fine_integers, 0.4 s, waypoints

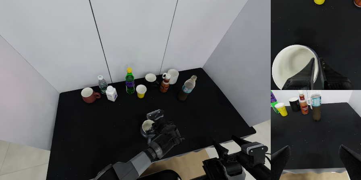R 99 -300 184, 87 1 -50, -2 -100 -5, 100. L 264 -31 108, 49 1 -87, 12 -99 5, 9. Camera 85 127 758, 55 -13 -82, -23 -97 0
9938,-30033,18357,-26900,600,-15540,9980,26372,-3056,10802,30123,2085,7892,872

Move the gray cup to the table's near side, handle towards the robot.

9939,-30036,18361,-26899,599,-15544,9980,25878,-2856,8682,30693,3363,8066,32
